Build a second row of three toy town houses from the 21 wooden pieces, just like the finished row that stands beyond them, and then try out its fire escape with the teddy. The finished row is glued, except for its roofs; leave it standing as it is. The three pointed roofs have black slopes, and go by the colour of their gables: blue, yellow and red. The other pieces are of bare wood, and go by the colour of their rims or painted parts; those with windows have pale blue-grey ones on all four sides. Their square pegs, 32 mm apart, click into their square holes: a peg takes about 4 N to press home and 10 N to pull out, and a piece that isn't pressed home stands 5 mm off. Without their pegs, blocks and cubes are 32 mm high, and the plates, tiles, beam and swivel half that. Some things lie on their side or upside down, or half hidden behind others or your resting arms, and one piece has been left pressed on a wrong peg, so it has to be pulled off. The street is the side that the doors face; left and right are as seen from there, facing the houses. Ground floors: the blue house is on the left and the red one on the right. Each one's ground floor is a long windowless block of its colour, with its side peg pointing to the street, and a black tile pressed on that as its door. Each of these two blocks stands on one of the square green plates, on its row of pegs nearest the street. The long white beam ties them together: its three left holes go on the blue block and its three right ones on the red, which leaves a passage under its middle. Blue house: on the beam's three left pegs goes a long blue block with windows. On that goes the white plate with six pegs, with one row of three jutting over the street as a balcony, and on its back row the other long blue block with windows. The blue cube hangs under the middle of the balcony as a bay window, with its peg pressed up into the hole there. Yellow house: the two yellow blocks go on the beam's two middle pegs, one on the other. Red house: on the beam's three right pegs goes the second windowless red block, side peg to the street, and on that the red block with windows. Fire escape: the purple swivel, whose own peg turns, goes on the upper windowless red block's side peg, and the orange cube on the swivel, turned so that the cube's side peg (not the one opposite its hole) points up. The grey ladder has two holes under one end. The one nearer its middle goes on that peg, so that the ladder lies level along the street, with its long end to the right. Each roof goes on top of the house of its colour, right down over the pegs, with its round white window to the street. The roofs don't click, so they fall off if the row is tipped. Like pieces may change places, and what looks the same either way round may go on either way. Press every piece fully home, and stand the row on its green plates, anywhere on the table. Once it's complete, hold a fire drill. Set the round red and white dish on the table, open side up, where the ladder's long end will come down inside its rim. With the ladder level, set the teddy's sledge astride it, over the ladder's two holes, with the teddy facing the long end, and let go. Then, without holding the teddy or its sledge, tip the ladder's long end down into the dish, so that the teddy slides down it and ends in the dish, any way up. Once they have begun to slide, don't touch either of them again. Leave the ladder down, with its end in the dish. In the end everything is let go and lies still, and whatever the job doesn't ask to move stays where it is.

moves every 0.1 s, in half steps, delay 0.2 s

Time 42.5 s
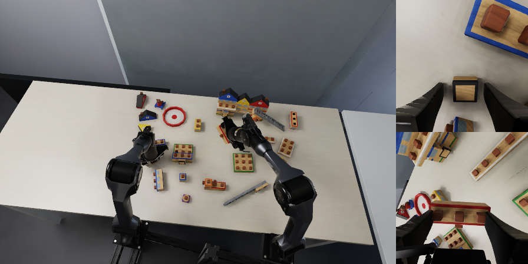C559 R539730385479583552551555433077 L452764365499600500586501551042

L499500499500500500491
L509472513509502498491
L522444528519504497491
L540424545533508495490
L554418551543512494490
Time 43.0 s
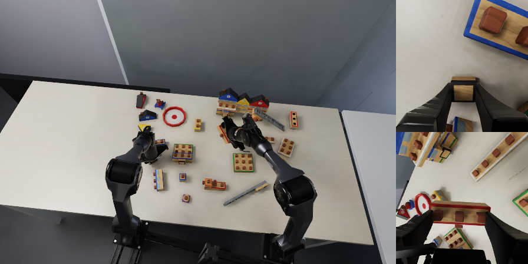C559 R539730385479583552551555433077 L453761367500600503586498550031

L559426549547512493490
L563432551550512493490
L567438545552512492490
L566444538550512490490
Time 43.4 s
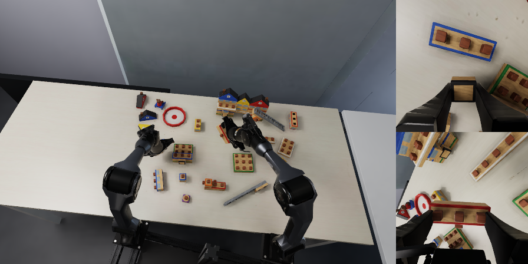C559 R539730385479583552551555433077 L463749375505596526589484542031

L567448534550512488490
L570450531549514486490
L573452529548514482490
L576452526548514479490
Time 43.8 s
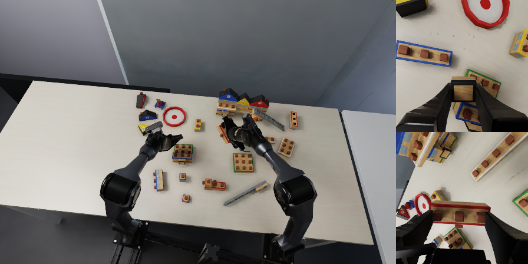C559 R539730385479583552551555433077 L474742380514586549590469529031

L579454523545514476490
L582454521546516473490
L584456516544518472490
L585460515543518470490
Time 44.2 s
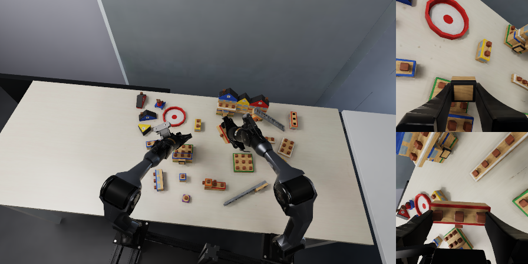C559 R539730385479583552551555433077 L486737384526572564588455516031

L587466511537518467490
L587472508536520465490
L588478503532522464490
L588480497531522462490
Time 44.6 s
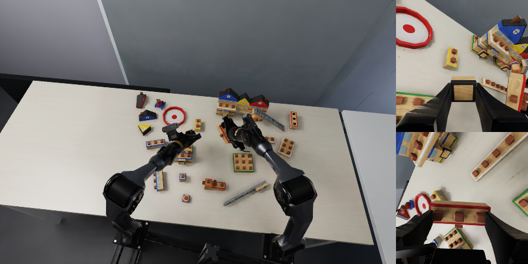C559 R539730385479583552551555433077 L501731387544548576578437494031

L588484491527524461490
L584486487524524460490
L559488488517520471490
L551494485513518475490
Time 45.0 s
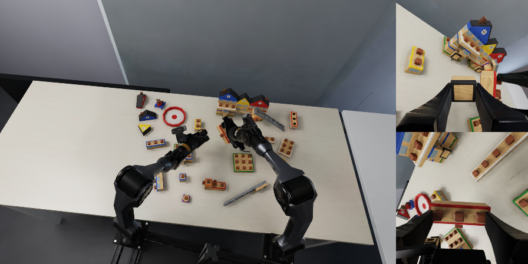C559 R539730385479583552551555433077 L515730387561526575562425476031

L545496482511518479490
L544498483508516479490
L539496484508514482490
L531494486508512485490
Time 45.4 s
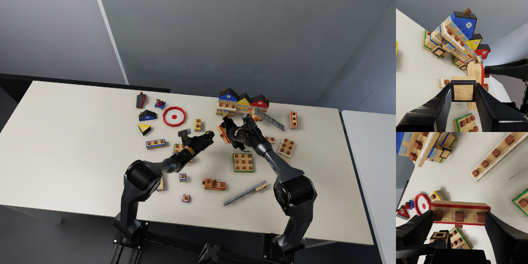C559 R539730385479583552551555433077 L522731385569515571550419469031

L525494489506510489490
L520496490505508493490
L519500491503508495490
L519502491502508496490
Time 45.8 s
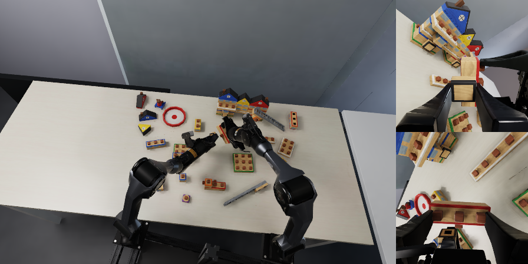C559 R539730385479583552551555433077 L525732383572510569545417466031

L519502491502508496490
L517498493502506496490
L513494494503504497490
L509492495
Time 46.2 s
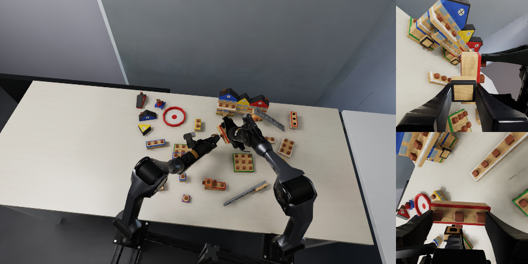C559 R539730385479583552551555433077 L528734383574510567543417465031

L507492496
L506492498
L504492499
L501492499
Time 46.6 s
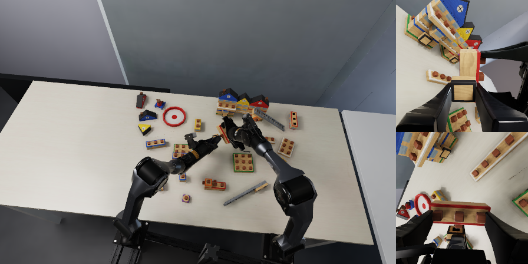C559 R539730385479583552551555433077 L529734382574510566543417465031

L501494499
hold
hold
hold
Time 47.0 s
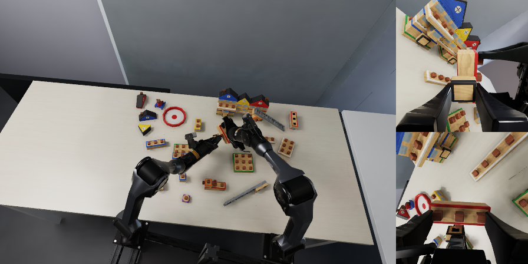C559 R539730385479583552551555433077 L529733382575509566542417464031

L506498498
L510498496500502500490
L512498495497502500490
L513498494
L513502499
L512504505
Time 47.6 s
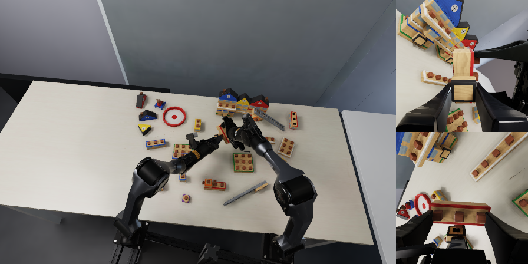C559 R539730385479583552551555433077 L531732381576508565541417462031

L509506510
L502510509
L500510506494498502490
R496500498 L497510505494498502490
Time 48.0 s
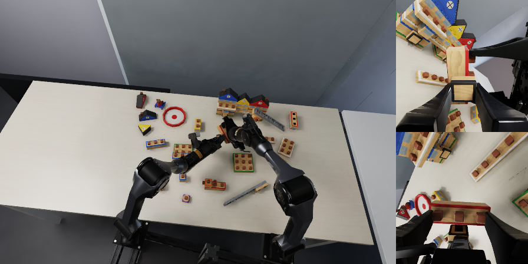C559 R539730385479583552551555433077 L533731381576507564540417461031

R496500498 L498510504494498502490
R496500498 L497508503
R496500498 L499508501
R496500498 L499506501
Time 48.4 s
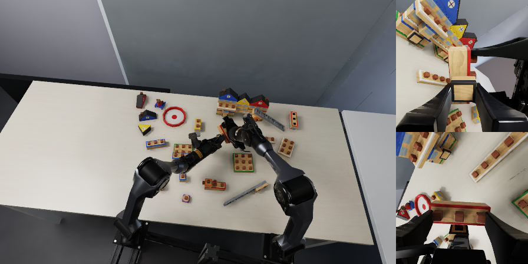C559 R540730386480583552551555433077 L533732382576508564541417462031

hold
hold
hold
hold
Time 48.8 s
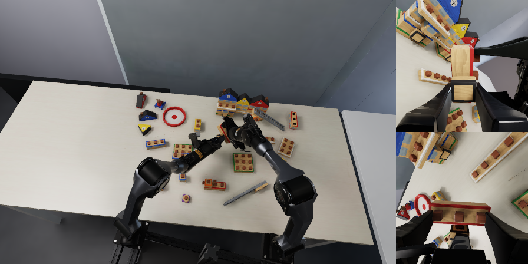C559 R540730386480583552551555433077 L533733382576510564541416464031

L500500506
L499500508
L499502508
L500502506
L498502504
L498500504
L498500504
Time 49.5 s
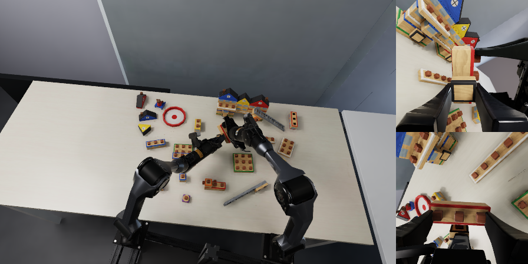C559 R540730386480583552550555433077 L533733382576510564541416464031

L498502504
L498502504
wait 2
R504500502
hold
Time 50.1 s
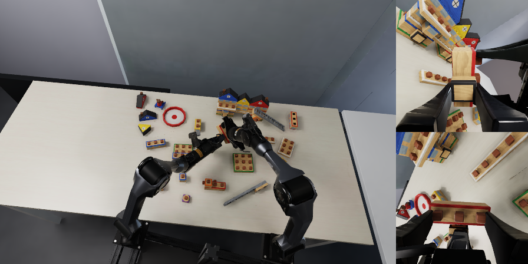C559 R539730385479583552551555434077 L533733383576510565542416464031

hold
L501500501
L503500503
R486502491497498503490 L508498506
R471504480493496504490 L514498507501500499490
R459506469491494505490 L514496507
R446508460488492505490 L514494504503502497490
R451508463490492504490 L513494502
R453508465491492505490 L513494502
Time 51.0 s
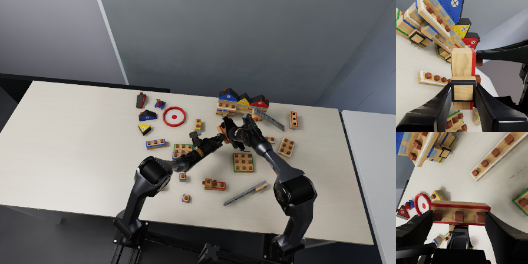C559 R539730385479583552551554433077 L534733384576510564541416464031

R452506467491492505490 L511492504
R452506467491492505490 L510492502
R467504478494496502490 L508494501
R480502486497498503490 L507496502501500499490
R488502492499498501490 L504498502
R493502495500498500490 L504498502500500500490
R499502499 L503500500
R504500502501500499490
R507500505 L501500501
R512500508503502497490 L500500500
R514498509 L499502501
R516498512503502497490 L499502501499498501490
R516498512
R516498512
R516498512
R516498512
R515498511
R515498511
R515498511
R514498509
R511498509
R511498509
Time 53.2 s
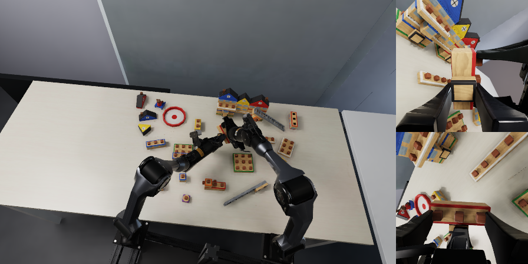C559 R539730385479583552551554433077 L534733384576510564541416464031

R511498509 L497502500
R509498508
R509498508
R509498508
